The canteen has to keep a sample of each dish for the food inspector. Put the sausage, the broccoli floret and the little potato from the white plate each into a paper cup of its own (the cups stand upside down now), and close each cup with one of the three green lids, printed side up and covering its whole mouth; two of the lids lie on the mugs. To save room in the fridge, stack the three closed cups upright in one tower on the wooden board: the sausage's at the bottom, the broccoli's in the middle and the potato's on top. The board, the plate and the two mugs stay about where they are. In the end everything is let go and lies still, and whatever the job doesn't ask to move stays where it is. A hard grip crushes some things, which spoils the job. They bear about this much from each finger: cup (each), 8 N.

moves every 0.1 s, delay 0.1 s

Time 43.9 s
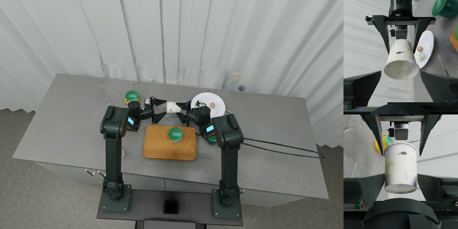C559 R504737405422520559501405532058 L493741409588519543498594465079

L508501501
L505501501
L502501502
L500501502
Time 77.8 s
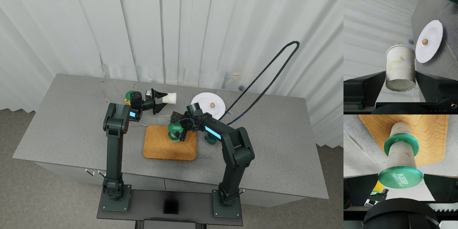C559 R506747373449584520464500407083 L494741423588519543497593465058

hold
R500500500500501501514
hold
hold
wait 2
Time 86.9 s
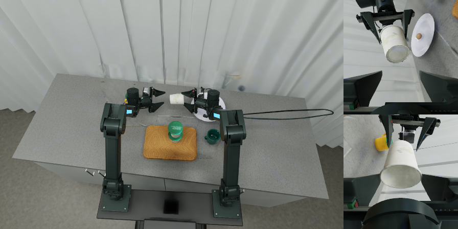C559 R512732417412525541484404523071 L486741426587529540479595477075

R493481477510488481500 L471507505511510517511
R494484477509489481500 L472508504511511517507
R495486478509490481500 L472511503511511517500
R495488478509490481500 L472513503510511517500
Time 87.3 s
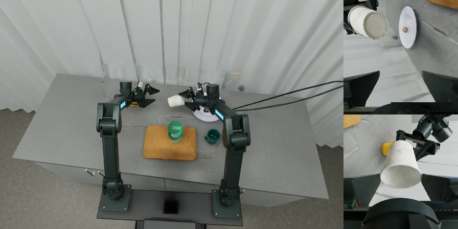C559 R509724409414540533460409508071 L476742429584542535457590495085

R495489478510489481500 L471513504511510517500
R496490478510489481500 L470514505511510517500
R496491478509489482500 L470515505510510517500
R496493478509489482500 L470515505510510517500
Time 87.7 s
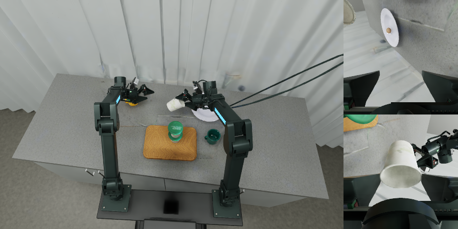C559 R507720401422555528441420492071 L465745433578554532440579514085

R496494478509489482500 L470515505510510517500
R497496479510490481500 L470515505510510517500
R497497479510490481500 L470516505510510517500
R497499479510489481500 L470517505510510516500
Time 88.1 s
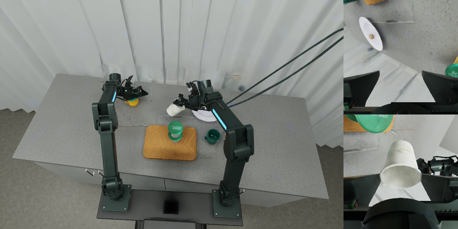C559 R505718393432569526426437475071 L455749436569565532428561532085

R497501479509489482500 L470518506510509516500
R497503479509490482500 L470518506510509516500
R497504479509490482500 L470518507511510517500
R497507479509490481500 L470518507511510517500
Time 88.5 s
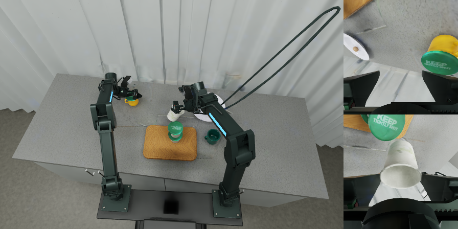C559 R503719386446580527419459458071 L444754439558573535422539549085

R498508481508490483500 L472518507510509515500
R500506487506493488500 L480513505506506510500
R501506490505495490500 L484511505505505508500
R500505490504495491500 L487510504505505507500
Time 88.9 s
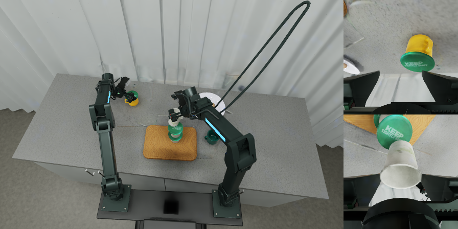C559 R503722380457586529418477448071 L436759441550578538422521559085

R498505490504495492500 L487510503505504507500
R499504492504496493500 L488509503504503506500
R499503493503497494500 L490508502503502504500
R499501496502498496500 L494505501
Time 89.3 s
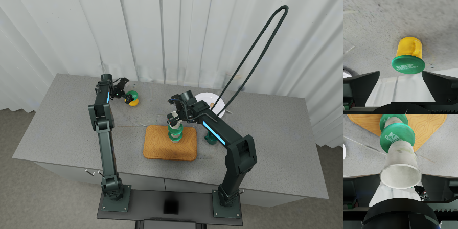C559 R503724377464588531419487443071 L433762443545580541424510564085

R500501496502497495500 L494506500502502503500
R500503495503496493500 L494507500503503505500
R500504494504495492500 L493507501504504507500
R500504493504495491500 L493504502505504507500
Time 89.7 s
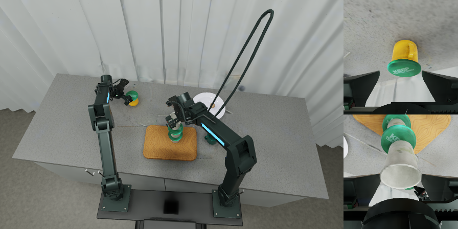C559 R502725376468589533421494439071 L430765443541581542426504567085

R500501496503496494500 L495499503504503505500
R500500498502498497500 L498498502502501502500
hold
L501498500
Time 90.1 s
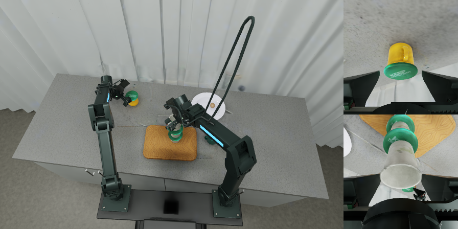C559 R502726375472590534422500437071 L429765444538581544428497569085

hold
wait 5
R501503499500499500500 L501505499
R501506499501498500500 L501509499499500499500
R500507500 L502513502
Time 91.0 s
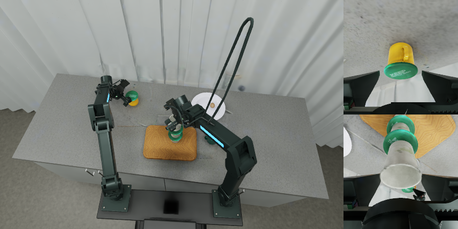C559 R503727374472590534423501436071 L429765443539581543428498569085

R499506502 L504515505499500500500
R499503502 L504512504
R500502502 L504508504
R500501502 L503506505
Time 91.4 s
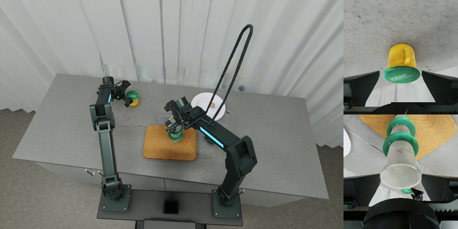C559 R503728374472589535424501435071 L431768445540581543428498569085

R500501502 L503507505
L504507505
L504505505
L504505504
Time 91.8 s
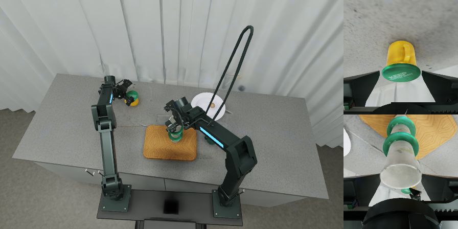C559 R503728374472589535424501435071 L433769447540581543428498569085

L502505502
L500506501
L498506500
L498505499
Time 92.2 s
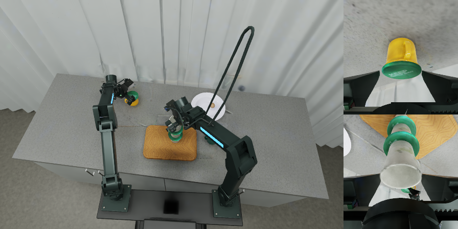C559 R503728375471589536424501435071 L434769448540581543428499569085

L498505499
L498505499
L498504499
L499503500
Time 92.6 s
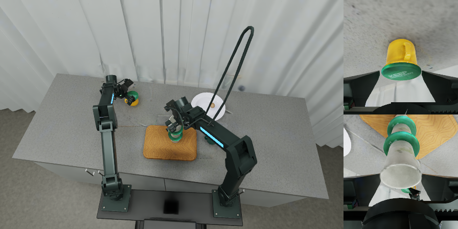C559 R503729375472589535424501435071 L434769448539581543428498569085

hold
hold
hold
R500500499500500500515 L500500500500500500492
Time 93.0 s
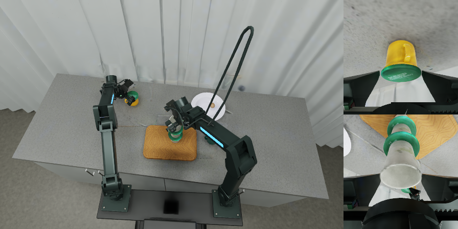C559 R503729375472589535424501435071 L434770448539582543428498569085

R500500499500500500515 L500500500500500500492
R500500500500500500510 L500500500500500500494
L500500500500500500494
L500500500500500500495
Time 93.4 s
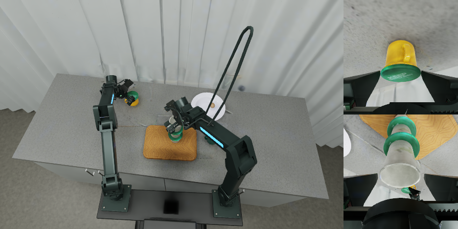C559 R503729375472589535424501435085 L434770448539582543428498569083

L500500500500500500505
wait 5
R501484499 L501490500
R501468498 L502481501
R502458496 L507474497500502500500
R503458494 L511469493501503500500
R509472498499502499500 L518471484501504500500
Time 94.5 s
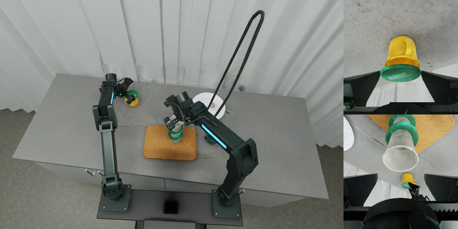C559 R503715375471588536424501435085 L435763446539582541428499569083

R514484503498504499500 L523475478501504500500
R517491507498505498500 L524478478502503500500
R519502512498505499492 L523477480503503500500
R521514516498505499492 L522477480503503500500
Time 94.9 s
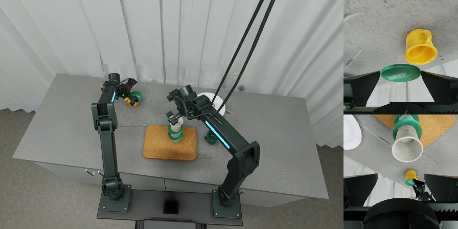C559 R507710377473589537421501438084 L443757438541582539431500572083

R522520519498505499495 L521477479502503500500
R520521520499504500493 L522476479502503500500
R520521520499504500493 L523477478502502500500
R520521521499504500500 L523477478502502500500
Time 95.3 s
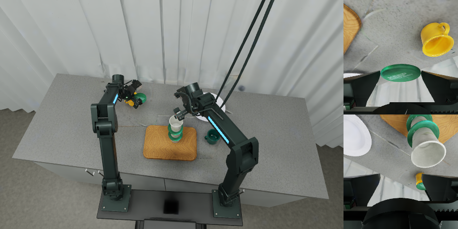C559 R517717385477590537417501445072 L452749427543582538434500575083

R520521520499503500493 L523477478502502500500
R520522520499503500493 L522477477502502500500
R520522520499504500500 L522478477502502500500
R520524520499504500486 L522478478502503500500
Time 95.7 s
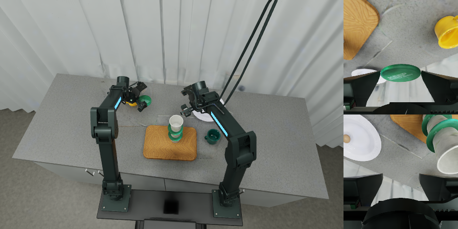C559 R525725393479590538414501450065 L461741418544582537436500577083

R521524520499504500486 L522478477502503501500
R521524520499504500492 L522478476
R521524520499504500500 L522478475501502500500
R520524521500503501500 L522478475501502500500
